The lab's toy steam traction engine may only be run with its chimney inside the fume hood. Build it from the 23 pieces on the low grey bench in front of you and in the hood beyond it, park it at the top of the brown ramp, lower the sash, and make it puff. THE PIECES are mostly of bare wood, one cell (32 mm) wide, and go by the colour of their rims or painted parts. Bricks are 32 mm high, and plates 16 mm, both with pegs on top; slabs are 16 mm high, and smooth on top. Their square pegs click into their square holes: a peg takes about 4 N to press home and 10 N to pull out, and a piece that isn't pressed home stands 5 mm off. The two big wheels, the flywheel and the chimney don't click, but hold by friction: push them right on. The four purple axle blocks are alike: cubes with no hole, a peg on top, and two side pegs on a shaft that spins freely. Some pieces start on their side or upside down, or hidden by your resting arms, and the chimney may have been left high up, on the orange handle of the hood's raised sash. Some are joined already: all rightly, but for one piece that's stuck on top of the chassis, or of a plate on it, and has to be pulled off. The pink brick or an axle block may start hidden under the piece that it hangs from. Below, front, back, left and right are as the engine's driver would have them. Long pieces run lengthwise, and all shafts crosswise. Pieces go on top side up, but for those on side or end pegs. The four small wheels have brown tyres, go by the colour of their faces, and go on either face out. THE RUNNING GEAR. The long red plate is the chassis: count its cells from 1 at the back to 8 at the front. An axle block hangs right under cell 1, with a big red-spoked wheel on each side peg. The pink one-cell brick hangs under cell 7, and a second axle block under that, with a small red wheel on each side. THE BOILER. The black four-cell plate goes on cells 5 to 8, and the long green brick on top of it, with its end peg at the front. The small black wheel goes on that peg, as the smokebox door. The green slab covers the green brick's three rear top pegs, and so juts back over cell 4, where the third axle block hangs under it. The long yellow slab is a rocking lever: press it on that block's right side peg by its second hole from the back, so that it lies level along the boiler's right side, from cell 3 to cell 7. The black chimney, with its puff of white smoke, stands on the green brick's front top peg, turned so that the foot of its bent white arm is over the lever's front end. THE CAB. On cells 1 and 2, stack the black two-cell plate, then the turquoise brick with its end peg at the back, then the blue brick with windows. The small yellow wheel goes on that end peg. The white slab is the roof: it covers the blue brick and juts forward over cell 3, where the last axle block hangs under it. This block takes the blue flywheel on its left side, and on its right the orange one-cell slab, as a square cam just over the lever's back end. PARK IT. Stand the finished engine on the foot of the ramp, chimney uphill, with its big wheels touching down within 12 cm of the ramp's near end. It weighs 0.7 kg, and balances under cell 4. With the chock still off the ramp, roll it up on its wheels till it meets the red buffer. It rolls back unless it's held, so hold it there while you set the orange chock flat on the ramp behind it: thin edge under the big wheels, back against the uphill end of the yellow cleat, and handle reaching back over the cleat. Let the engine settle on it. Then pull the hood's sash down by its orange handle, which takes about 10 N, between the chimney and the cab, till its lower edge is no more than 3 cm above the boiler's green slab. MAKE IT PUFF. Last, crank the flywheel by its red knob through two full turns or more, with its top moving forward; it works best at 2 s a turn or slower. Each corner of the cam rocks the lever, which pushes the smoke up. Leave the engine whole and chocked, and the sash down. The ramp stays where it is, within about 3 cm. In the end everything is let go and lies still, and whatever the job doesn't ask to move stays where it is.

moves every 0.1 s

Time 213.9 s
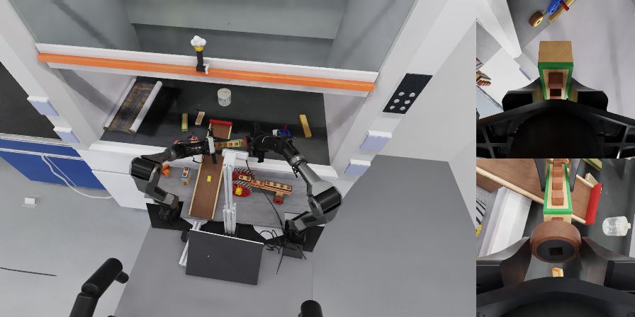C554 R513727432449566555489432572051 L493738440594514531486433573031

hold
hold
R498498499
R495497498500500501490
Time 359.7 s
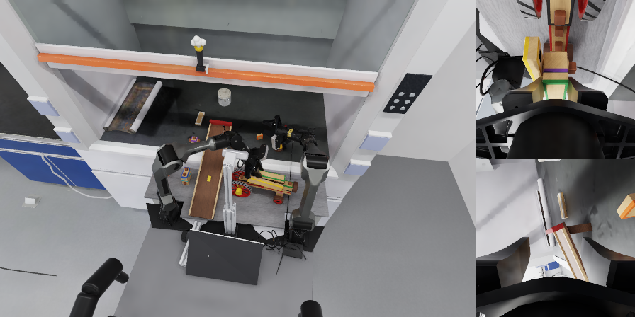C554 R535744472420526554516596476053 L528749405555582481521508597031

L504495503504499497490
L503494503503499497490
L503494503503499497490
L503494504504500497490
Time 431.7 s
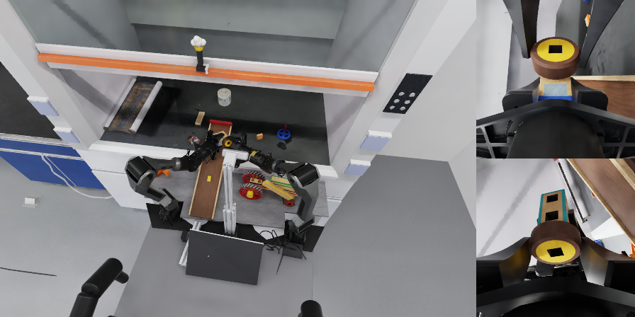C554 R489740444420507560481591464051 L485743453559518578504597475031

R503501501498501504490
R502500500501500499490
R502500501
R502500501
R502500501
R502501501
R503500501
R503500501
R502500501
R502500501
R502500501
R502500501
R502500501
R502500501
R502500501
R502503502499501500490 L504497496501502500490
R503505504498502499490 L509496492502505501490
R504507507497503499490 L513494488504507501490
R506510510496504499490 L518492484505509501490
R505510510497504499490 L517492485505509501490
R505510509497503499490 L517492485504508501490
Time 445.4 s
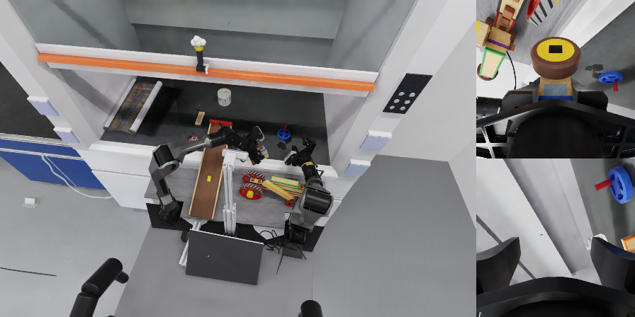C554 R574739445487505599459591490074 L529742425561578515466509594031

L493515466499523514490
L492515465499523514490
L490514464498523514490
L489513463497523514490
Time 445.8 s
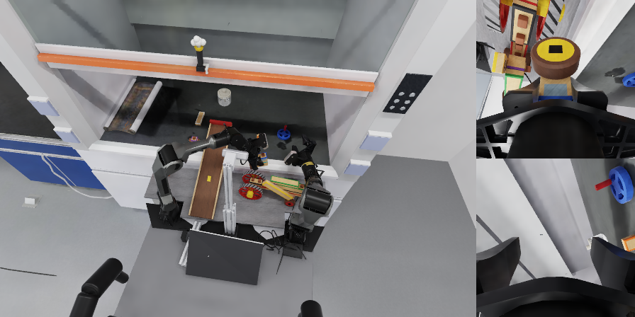C554 R574739445487505599460591490074 L529746419553584505490500599031

L487513463497524514490
L486513463496524514490
L486516466495520512490
L486517469494515510490
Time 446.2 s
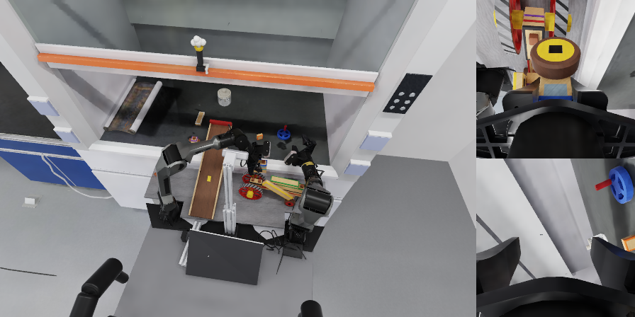C554 R574739445487505599460591490074 L528750413545589497513496599031

L487516473494511508490
L486515475493508508490
L486515477492506508490
L487514479492504507490
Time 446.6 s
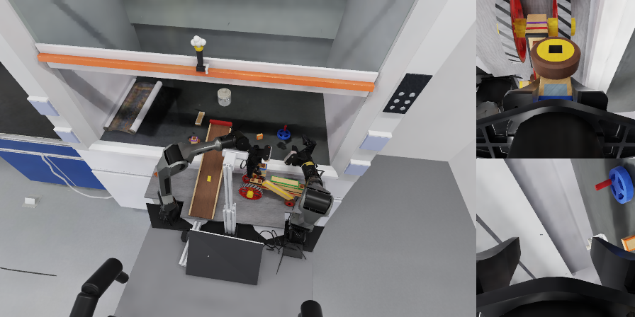C554 R574739445487505599460591490074 L528753411542590495520496598031

L488514480492502506490
L488514481492502505490
L489513481492501505490
L489510482492501505490
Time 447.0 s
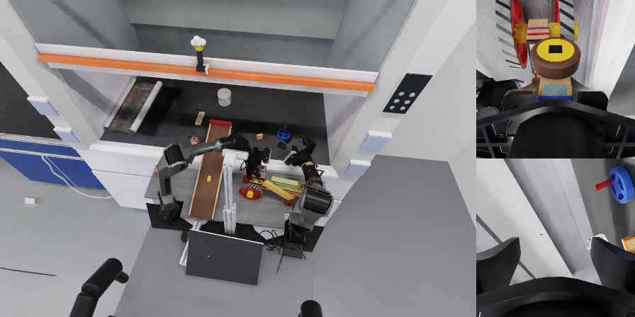C554 R574739445487505599460591490074 L527756411542591495521496598031

L489507482492501505490
L489505482492501505490
L489505482492501505490
L489505482492501505490
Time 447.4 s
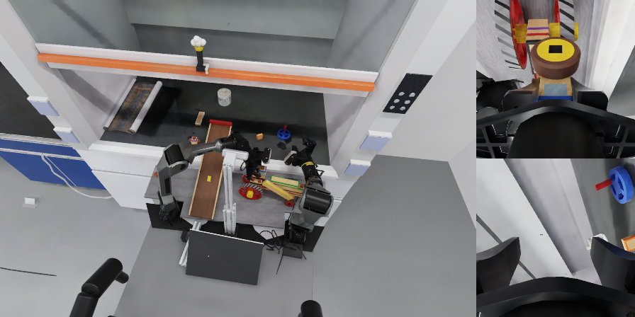C554 R574739445487505599460591490074 L527756411542591494521497598031

L489505482492501506490
L489504484493501505490
L491503488495501504490
L494501493497501503490
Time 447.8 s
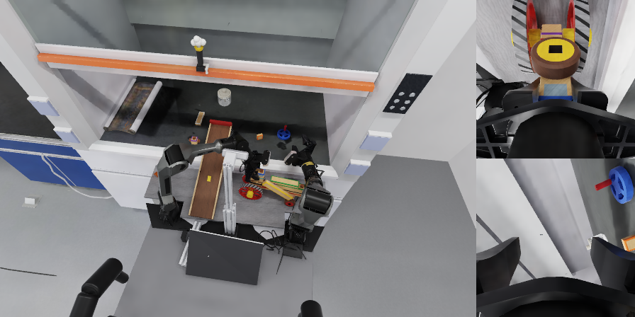C554 R574739445487505599460591490074 L525758407538592489522503598031

L497499497
L498498499
L500497500
L501497500
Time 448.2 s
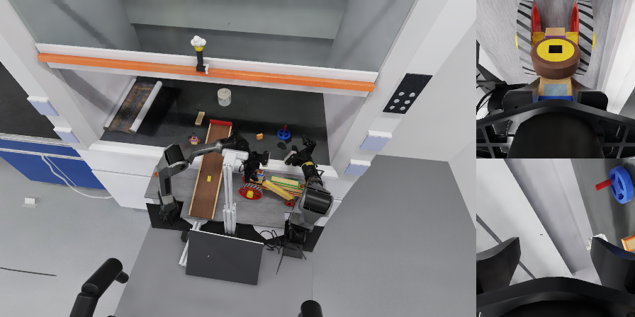C554 R574739445487505599460591490074 L525758406537592487522504597031

L501498500
L501498500
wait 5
L501500501501499499490
L501501501
L501502502
L500504502
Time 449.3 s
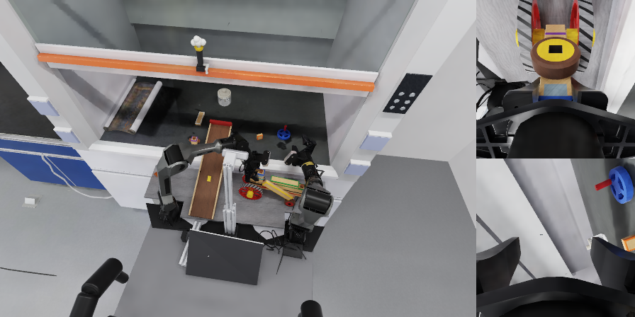C554 R574739445487505599460591490074 L525757406538592488522504598031

L500505502
L500505501
L500505502
L500505501
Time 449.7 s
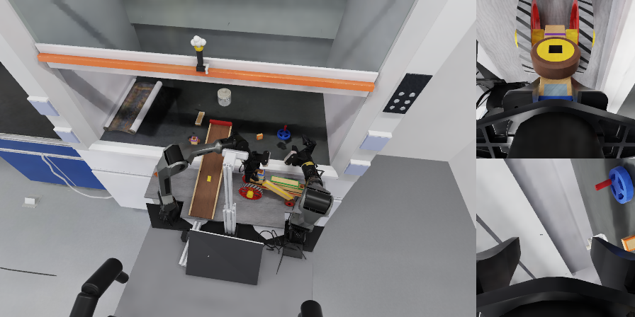C554 R574739445487505599460591490074 L525758406538592488522504598031

L500505501
L500506501
L500507501
L500507501
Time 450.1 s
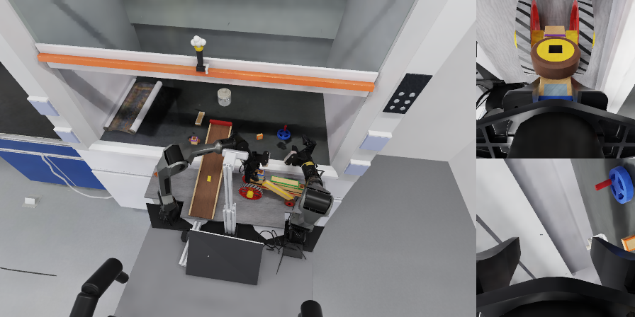C554 R574739445487505599460591490074 L525758406538592488521504598031

L500507501
L500508501
L499508500
L499507500
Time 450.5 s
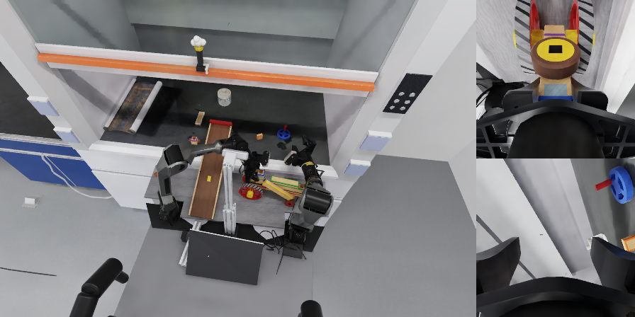C554 R574739445487505599460591490074 L525758406539591489521503598031

L499508500
L498508500
L498508500
L498507500
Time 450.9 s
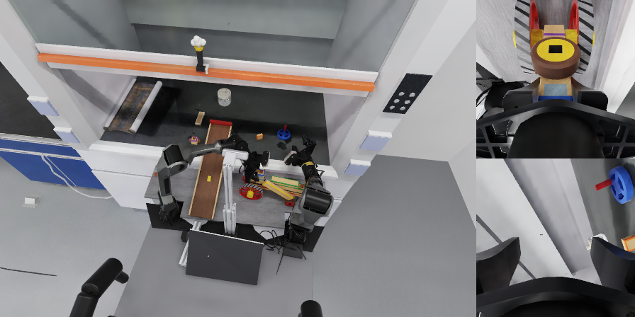C554 R574739445487505599460591490074 L525758406540591489521503598031

L498507500
L498507501
L498506501
L498506500
L498506501
L498505501
L498505500
L498506500
L498505501
L498505501
L498505500
L498505500
L498505501
L498505500
L497507499500499502490
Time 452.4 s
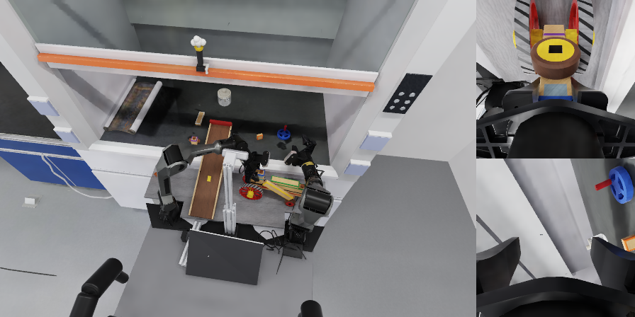C554 R574739445487505599460591490074 L526758406540591489521502598031

L496510498500497503490
L495512498499496504490
L494511498499496505490
L493511498499496505490
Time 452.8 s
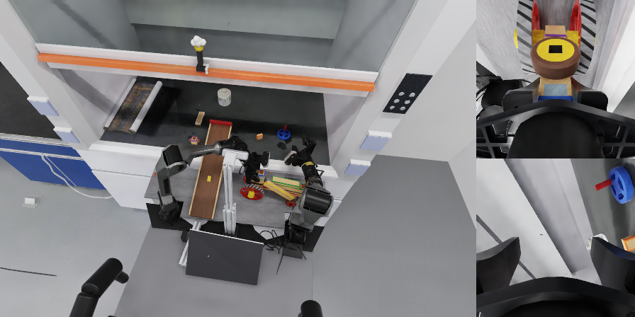C554 R574739445487505599460591490074 L526759406542590490518502598031

L493510499500501505490
L492510499499505505490
L492510499499508505490
L492510498499510505490
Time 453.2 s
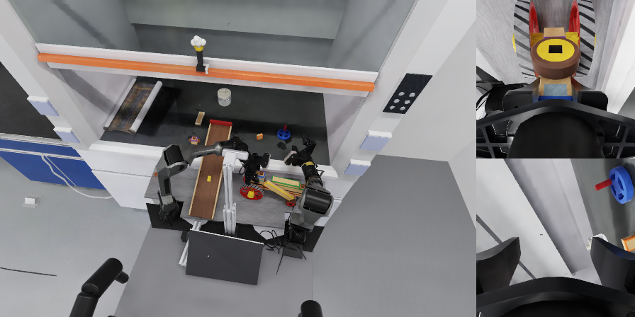C554 R574739445487505599460591490074 L526760406540591489523501597031

L494505498498505504490
L495504498499503504490
L495504499499498504490
L495504500499494504490
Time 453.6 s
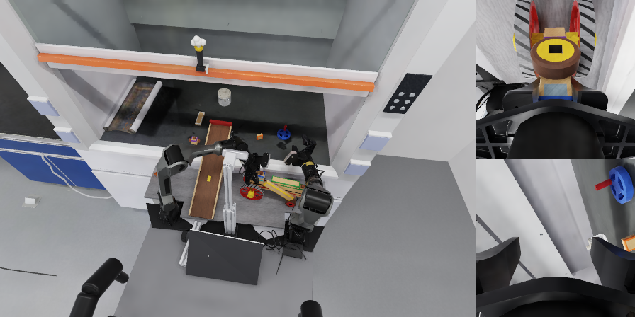C554 R574739445487505599460591490074 L526760406540591488522502597031

L494505500499496504490
L494505499500500504490
L494505500499500504490
L494505500499500503490
L494504500499500503490
L494505500499500504490
L494504499499500504490
L494504499499500503490
L495504500
L496503499
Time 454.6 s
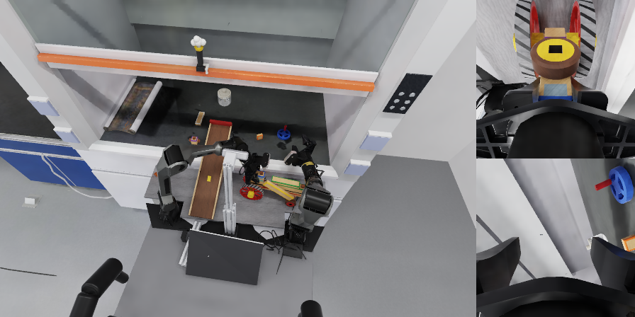C554 R574739445487505599460591490074 L526760406540591489521502598031

L496503499
L496503499
L497503499
L499502499
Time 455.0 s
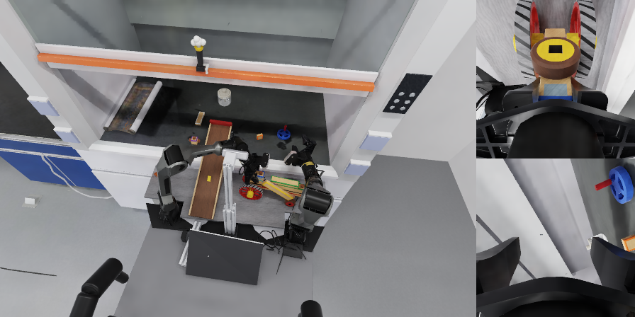C554 R574739445487505599460591490074 L525760406539591489521503598031

L499502499
L499502499
L499502499
L499502499
L499502499
L499502499
L499502499
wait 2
L496509499499501503490
L493517499499501506490
L488526497498501509490
L484532496497502512490
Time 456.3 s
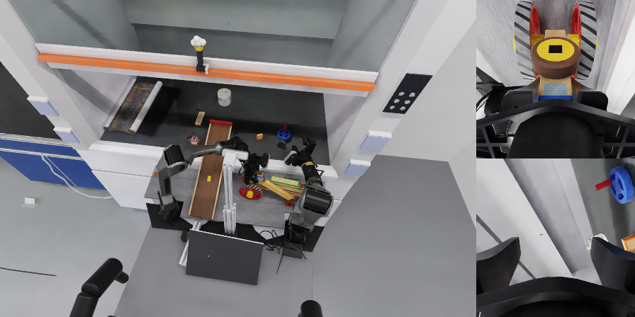C554 R574739445487505599460591490074 L525761406538592489521503598031

L480538495497503514490
L476544493496503517490
L476543493496503516490
L478538494496503515490
L485526496498502510490
L491516497499502506490
L495508498499501503490
L500503499500500501490
L502498500500500499490
L504493501501500497490
L504494501
L503495501
L503495501
L503495501
L503495501
L503495501
L503495501
L503495501
L503495501
L503495501
L503495501
L503495501
L503495501
L503495501501500498514
L503495501501500498510
L504494501501500498506
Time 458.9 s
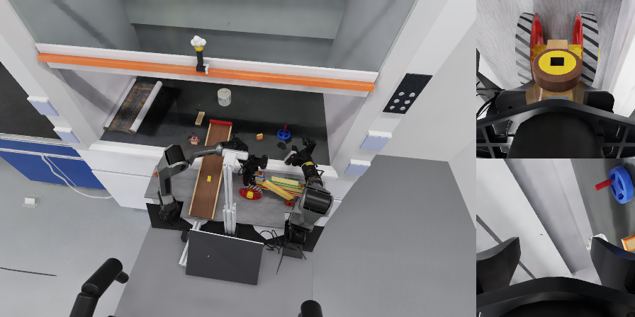C554 R574739445487505599460591490074 L522764405534593487522505598041

L510486503502500494500
L510485502501500494500
L509486502501500494500
R496503507497499507484 L507479502500499494500
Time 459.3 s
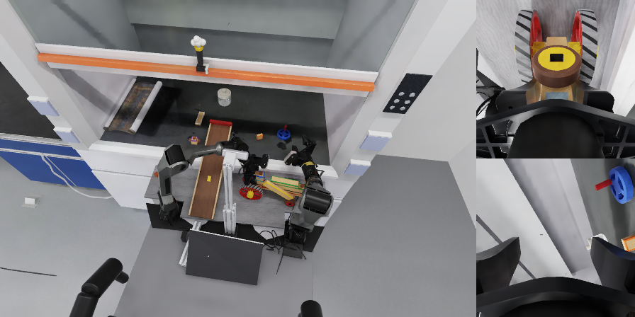C554 R574739445487506599459591490070 L524762406536593488522505598041

R492507515494499514483 L504473502499499493500
R488509519492499518492 L503462501499499491514
R488510519492500519500 L502456501498499490514
R492507515493501516500 L502461501498500491508
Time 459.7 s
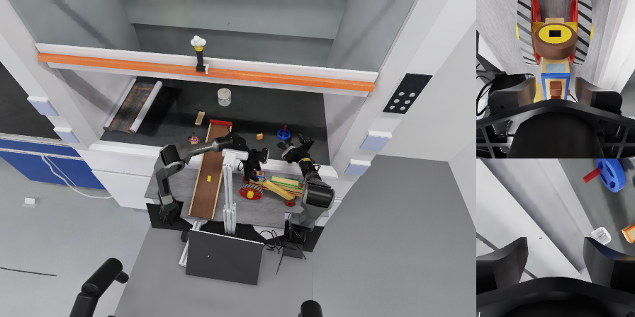C554 R570742451484511598445581482058 L525752406544589488521503598054

R492507513494501514500 L502461503499499491500
R490506512494500514500 L503459504501499490500
R488507513494500514500 L504454505502498489500
R491504509496500510500 L503466504501498491500
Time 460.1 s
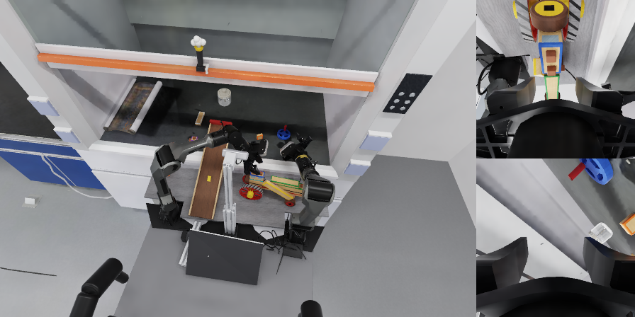C554 R567745455482516597434571477058 L526739408553584490520499598055

R491504508495501510500 L502466507503497492500
R488504509495501512500 L502463510505495491500
R486505511494501514500 L503456513507493490500
R490503508496500510500 L502466512506494492500
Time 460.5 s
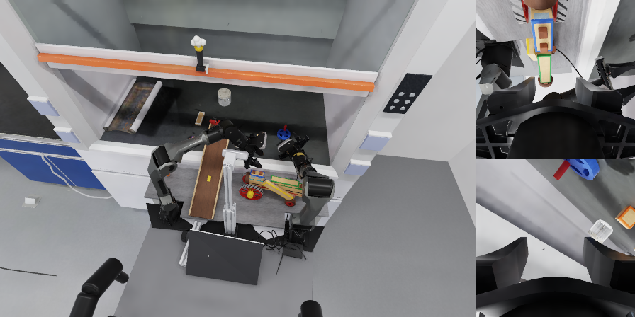C554 R564747458481520596425561473058 L527728410560580496516493598055

R489503507496500510500 L501466513507494492500
R486504508495500511500 L501463515508493492500
R482505510494500513500 L501456518510491490500
R487502507496500509500 L501465514507493491500
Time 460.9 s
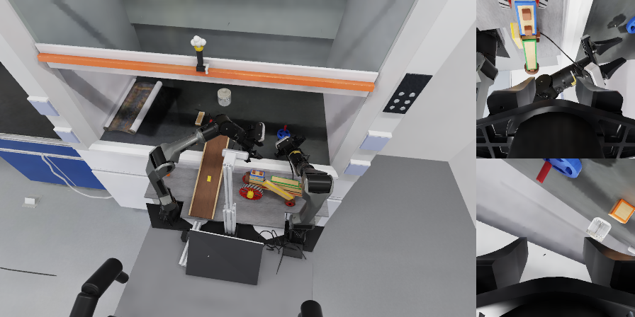C554 R559750461479524595418549470058 L526718415565576507508484598055

R486502506495500509500 L499464513507493491500
R484503506495500510500 L499460513508492490500
R481505507494501513500 L498453516510491488500
R486502505496501509500 L499462512508493490500
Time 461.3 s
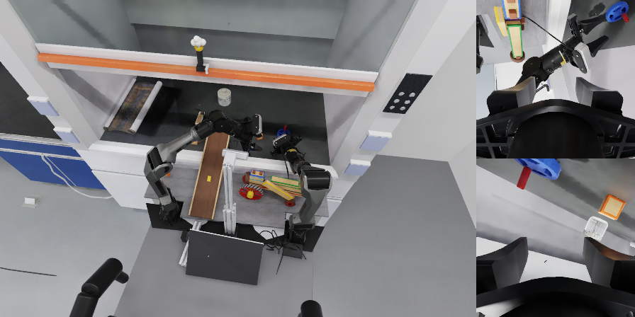C554 R555753463478529593413537468058 L525707418570570517499477597055

R485501505495501509500 L498461512508493489500
R482502505495500510500 L497458512508492488500
R479504506494500512500 L495451514509491487500
R483501503496500509500 L498460512508493489500
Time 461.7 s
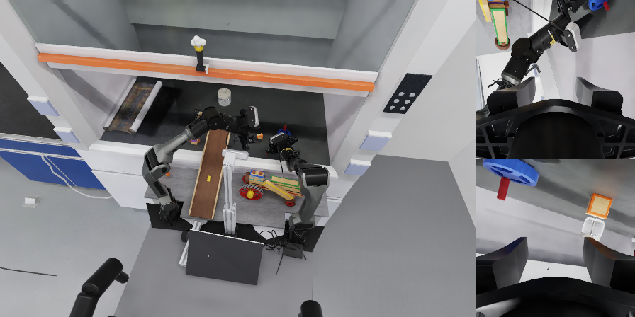C554 R550757465476533591409525467058 L523697420574563526490472596055

R482501503496500508500 L496459511508493488500
R479502504495500509500 L493457512509493488500
R476504505493501511500 L491450513509491486500
R482501502495500508500 L494459511508493488500
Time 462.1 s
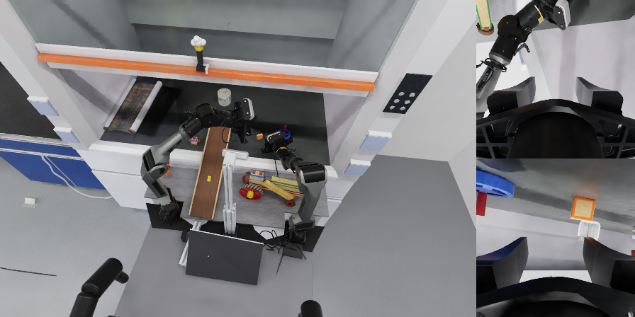C554 R544760466473538589407513467058 L520686422577554534481468593055

R482502503496500508500 L492459510508493487500
R480505505496500508500 L490457510508493487500
R477507508495500509500 L488449512509491485500
R482502505497500506500 L492457510508493487500
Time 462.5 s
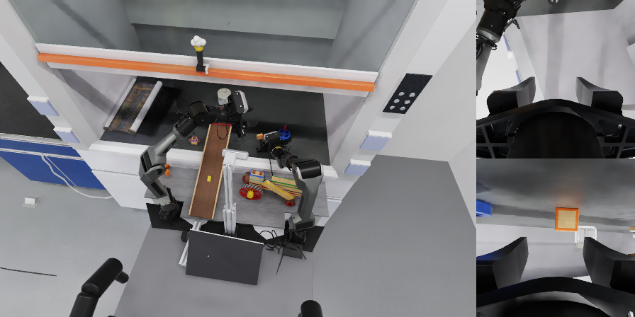C554 R538765468471542586405501468058 L516676424579545541472466590055

R487500506499500504500 L489458509508493487500
R490501509 L487456509508493486500
R491502512 L484450510509491484500
R492497508503498500500 L488459509508493487500
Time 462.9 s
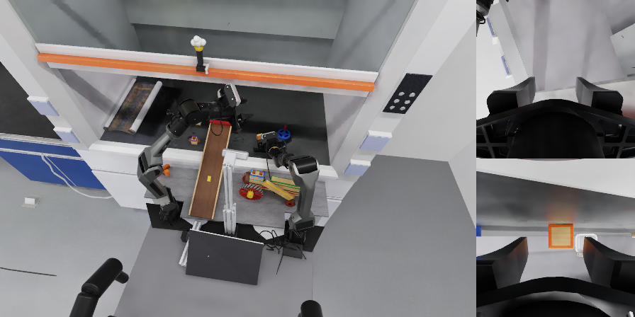C554 R536771471472545585405497470058 L511666424580536548463466587055

R494489504505498500500 L487458509508493486500
R494484501505498500500 L485456508509493486500
R494483500505498500500 L481451509509492484500
R495483500505497499500 L486459508508493486500
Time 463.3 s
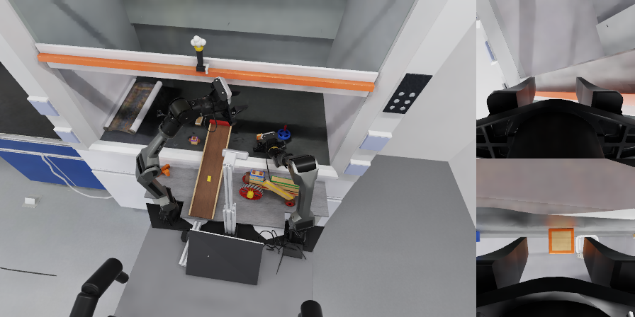C554 R536771472472545585405496470058 L505656425580526554455467583055

R495483500505497499500 L484459507508493486486
R495484500505498499500 L482457507508493485486
R496486500504498499500 L477452508509492483493
R498491500503499499500 L484461507508493486500
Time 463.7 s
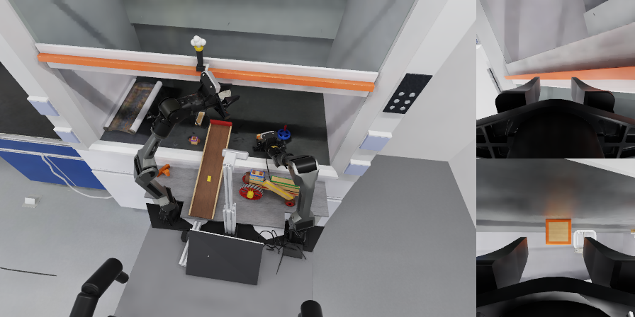C554 R535769472471542586405498469058 L498647425579516560446471579042

R499495500 L481462509508492487500
L477463512508490487500
L472461513508489486500
L465464516508487486500
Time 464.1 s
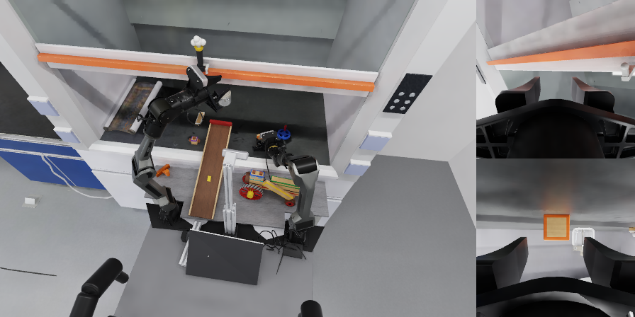C554 R534768472470541586405499468058 L489639426575506566437475574042

L463467519507485487500
L463471521507484488500
L464475522507483490500
L465479522506483491500
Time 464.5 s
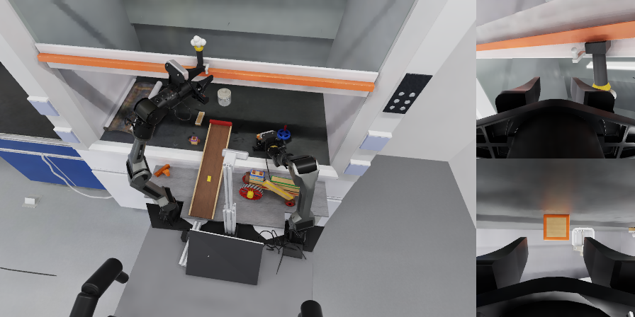C554 R534768472470541586405499468058 L474632430564497577424482563042

L472483520506485493500
L479486521505486493500
L486488521504487494500
L491489521504489494500
